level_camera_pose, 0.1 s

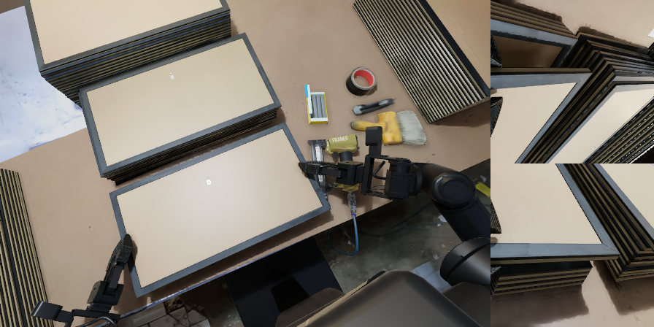R 183 700 168, -73 62 30, 69 68 26, 31. L -342 701 -51, 7 40 91, 64 -72 27, 29. Camera 803, 0 97 24, 100 0 0
R546675292427562530569568526031 L415675237507540591564428527029

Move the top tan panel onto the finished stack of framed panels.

R545674292427562529568568527000 L415675238508540592564428526000
